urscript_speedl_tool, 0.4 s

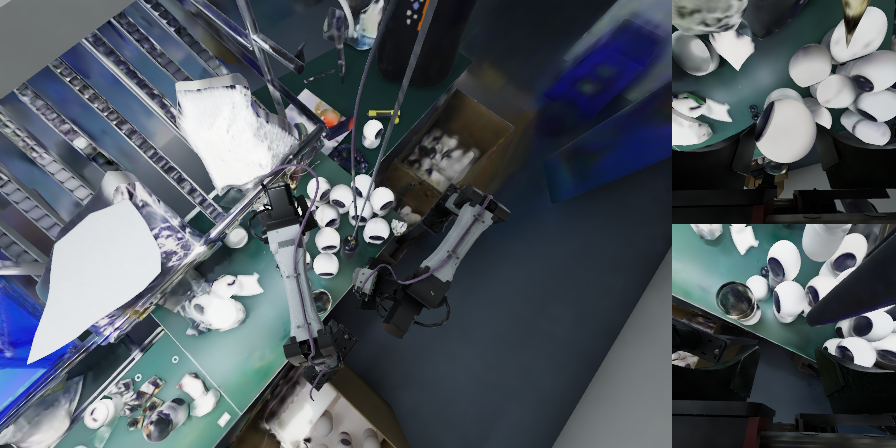R 80 813 25, -74 60 29, 29 -11 95, 87. L -128 793 175, -18 92 36, 90 0 44, 85. Camera 1114, 0 97 23, 100 0 0

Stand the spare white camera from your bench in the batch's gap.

speedl(in_tool([0.000, 0.000, 0.000, 0.00, 0.00, 0.00]), a=5) # right
rq_move(0) # right
speedl(in_tool([-0.008, -0.001, 0.023, 0.00, 0.00, 0.00]), a=5) # left
rq_move(90) # left
